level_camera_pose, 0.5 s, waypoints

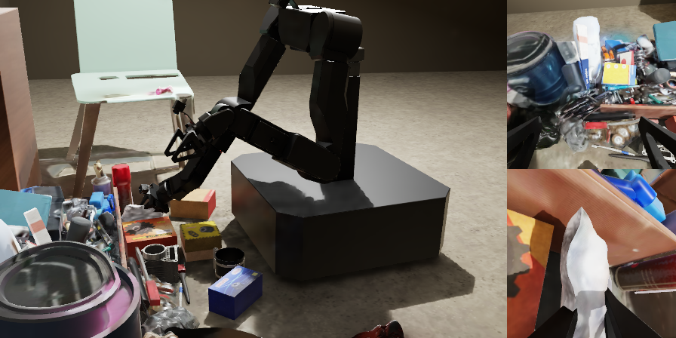R -397 818 1826, -81 57 12, -28 -56 78, 17. L -209 464 1377, -77 53 -36, -32 15 93, 99. Base. Camera 926, 0 34 94, 100 0 0
R401705706419557512472444578017 L448616594423553464468515593099 B500500500

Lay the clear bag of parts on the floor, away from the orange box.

R401705708418556512473444578000
